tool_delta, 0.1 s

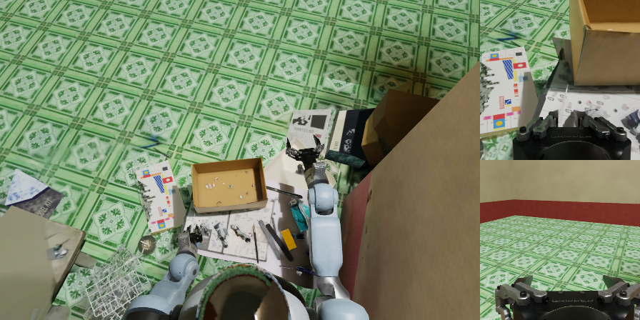R 223 1100 596, -13 28 95, 99 -1 14, 104. L -220 1345 291, -4 76 65, 100 -1 7, 24. Camera 1357, -1 91 41, 100 2 0

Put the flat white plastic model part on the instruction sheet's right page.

L496504500500499501481
